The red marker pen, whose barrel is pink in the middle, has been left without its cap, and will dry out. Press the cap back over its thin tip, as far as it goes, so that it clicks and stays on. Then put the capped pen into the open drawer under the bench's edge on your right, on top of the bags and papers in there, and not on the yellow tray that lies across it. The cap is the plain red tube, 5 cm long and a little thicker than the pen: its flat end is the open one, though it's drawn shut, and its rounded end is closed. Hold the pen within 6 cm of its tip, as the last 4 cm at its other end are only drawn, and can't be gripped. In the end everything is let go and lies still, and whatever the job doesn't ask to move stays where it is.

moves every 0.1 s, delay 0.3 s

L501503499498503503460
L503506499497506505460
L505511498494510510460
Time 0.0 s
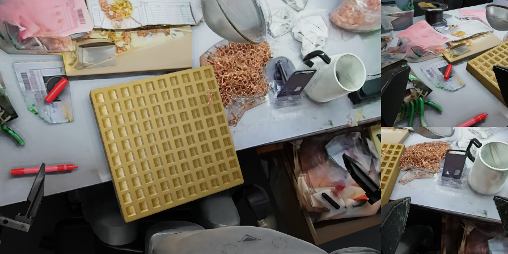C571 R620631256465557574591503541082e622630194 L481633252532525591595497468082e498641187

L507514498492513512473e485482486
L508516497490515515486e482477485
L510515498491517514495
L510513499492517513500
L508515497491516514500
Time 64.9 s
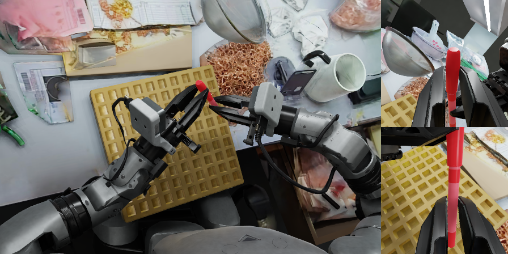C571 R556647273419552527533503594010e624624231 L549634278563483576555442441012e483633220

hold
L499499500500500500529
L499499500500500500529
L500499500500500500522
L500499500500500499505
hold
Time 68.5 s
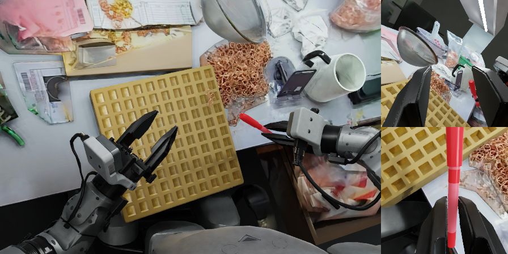C571 R586655262442579517529501596010e634606218 L534636265562482576555442441040e475623209

R516504497500499494491
R519504497499499493491
R519503498500499493491
R520504497499499493491
R520504497499499493491
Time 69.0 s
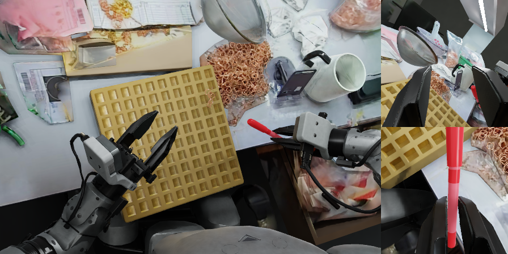C571 R592657261447583515528501596010e634602216 L534636265562482576555441441040e475623209

R520504498500499493491
R520504497500500493491
R514502499500500495491
R514501500501499495491
R517502499500499495491
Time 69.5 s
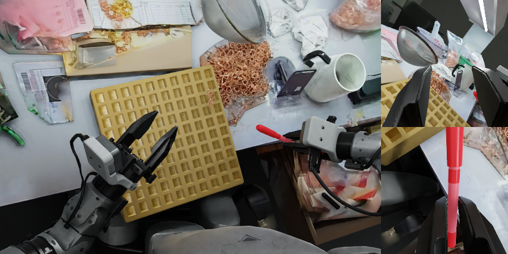C571 R599659258454588512527501596010e634598215 L534636265562482576555441441040e475623209

R520504497499499493491e500496496
R520503499500499493491e500498496
R521504498500499493491
R522504497499500492491
R521503498500499492491
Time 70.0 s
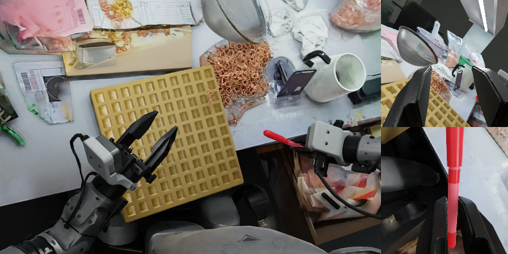C571 R604660257459590511526500597010e634595214 L534636265562482576555441441040e475623209

R521503497500499493491
R515502499500499495491
R515501500500499495491
R517502498499499494491
R521504495498499493491
